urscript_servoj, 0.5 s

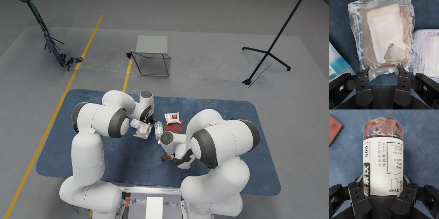R joints -17 7 35 -163 -67 161 98, 302 -127 31, 13 -19 -97, -86 -51 -2, 63. L joints -11 30 -8 -122 8 150 135, 529 62 22, -3 1 -100, 42 91 0, 42. Camera -115 -35 1162, 56 -2 -83, 1 -100 3
servoj([-0.2957, 0.1238, 0.6061, -2.8413, -1.1765, 2.8183, 1.7086]) # right
rq_move(67) # right
servoj([-0.1963, 0.5208, -0.1383, -2.1374, 0.1421, 2.6258, 2.3533]) # left
rq_move(129) # left

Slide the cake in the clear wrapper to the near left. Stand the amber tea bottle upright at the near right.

servoj([-0.2914, 0.1211, 0.6018, -2.8399, -1.1758, 2.7926, 1.7021]) # right
rq_move(166) # right
servoj([-0.1273, 0.2789, -0.1621, -2.5605, 0.1349, 2.8310, 2.3962]) # left
